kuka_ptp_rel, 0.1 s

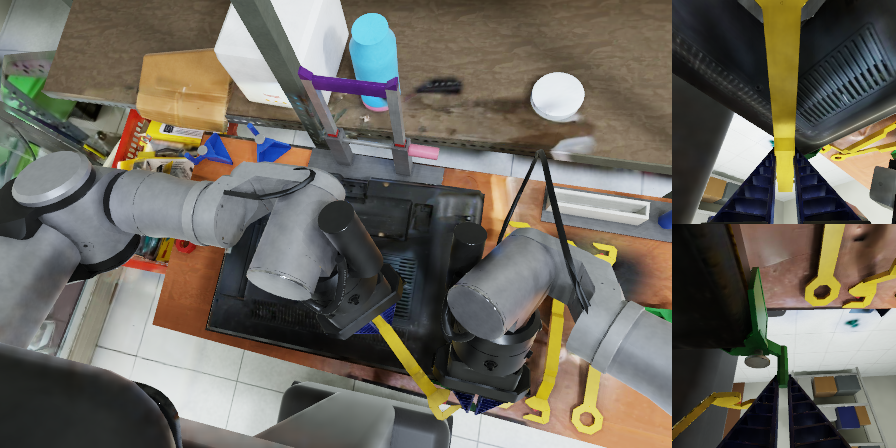R joints -44 -67 66 -118 -87 86 -30, 100 -244 121, -50 1 -87, -3 -100 1, 11. L joints -72 22 -68 -102 78 80 -48, 193 -101 171, -22 -21 -95, 72 -70 -1, 18. Camera 179 -173 854, 22 23 -95, 18 -96 -20

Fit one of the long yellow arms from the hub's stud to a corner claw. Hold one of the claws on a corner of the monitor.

R: GRIP(0.0)
L: PTP_REL {A1 0.19, A2 -0.09, A3 -0.20, A4 0.18, A5 -0.20, A6 -0.21, A7 0.12}
L: GRIP(0.0)
